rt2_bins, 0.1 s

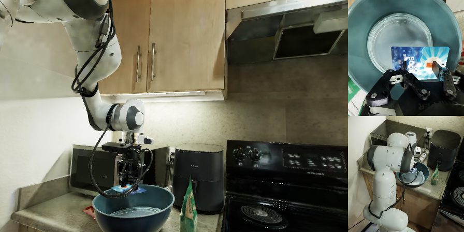R 553 114 153, -2 0 -100, 19 98 0, 60. Camera -25 -293 387, 93 37 8, 37 -93 4

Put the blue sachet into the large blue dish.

0 130 123 118 128 128 128 198
